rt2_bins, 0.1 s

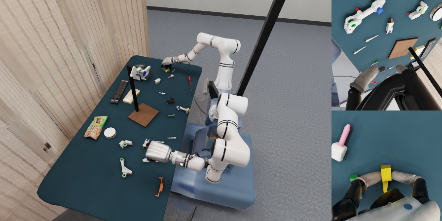R 447 -534 7, 0 -1 -100, 98 -21 0, 15, tips 14 96 115, 4 115 148, -8 77 94, -25 82 78, -43 76 77. L 296 375 229, 31 -62 -73, 91 -4 41, 28, tips 19 95 118, 44 119 142, 34 76 79, 51 74 70, 61 81 51. Camera 133 785 1053, 15 -63 -76, -97 -24 0

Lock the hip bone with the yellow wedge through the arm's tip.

0 128 129 127 130 128 128 255 128 128 128 128 128 128 128 128 128 128 128 128 128 128 128 128 128 128 128 128 128 167 128 128 128 128 128 128 128 128 128 128 128 128 128 128 128
